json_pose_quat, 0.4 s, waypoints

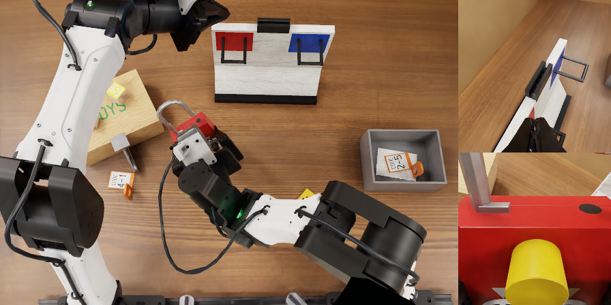R 325 83 88, 87 25 -43, 40 -86 32, 76. L 470 35 299, 34 -81 -47, -92 -38 -1, 0. Camera 12 24 910, 33 0 -94, -2 -100 -1
{"right": {"position": [0.325, 0.083, 0.088], "rotation": [0.021, 0.802, 0.266, 0.534], "gripper": 0.076}, "left": {"position": [0.470, 0.035, 0.299], "rotation": [0.282, 0.713, -0.478, 0.428], "gripper": 0.000}}

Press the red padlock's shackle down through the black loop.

{"right": {"position": [0.376, 0.089, 0.129], "rotation": [-0.027, 0.778, 0.087, 0.621], "gripper": 0.060}, "left": {"rotation": [0.282, 0.713, -0.479, 0.428]}}
